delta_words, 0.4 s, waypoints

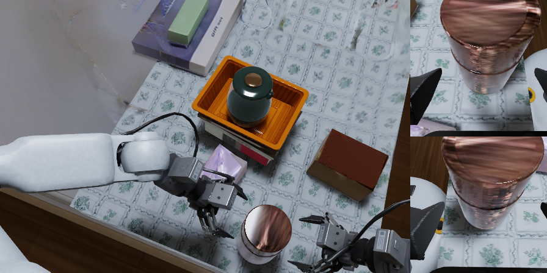R 203 840 155, -69 67 27, 36 0 93, 98. L 82 842 205, 69 67 -27, -36 0 -93, 98. Camera 1010, 0 89 45, 100 0 0

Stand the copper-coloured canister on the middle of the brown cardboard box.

R left 25 down 47 away 8 tipaway 0 L right 25 down 46 near 13 tipaway 0 open 1
